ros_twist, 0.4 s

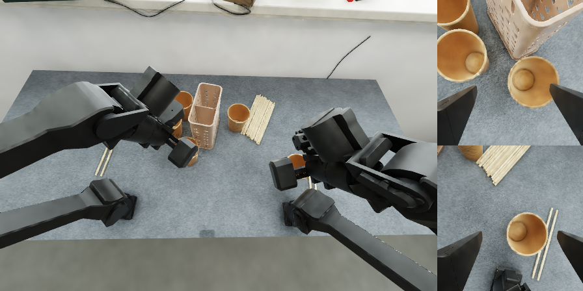R 117 -219 153, 43 -3 -90, 27 -95 15, 86. L 174 110 122, 31 -21 -93, -58 -81 -1, 86. Camera -27 -2 546, 41 -3 -91, 4 -100 5

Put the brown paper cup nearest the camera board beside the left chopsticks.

right_twist: {linear: {x: 0.000, y: 0.000, z: 0.000}, angular: {x: 0.00, y: 0.00, z: 0.00}}
right_gripper: {position: 0.086}
left_twist: {linear: {x: -0.041, y: -0.051, z: 0.001}, angular: {x: -0.06, y: -0.03, z: -0.12}}
left_gripper: {position: 0.086}
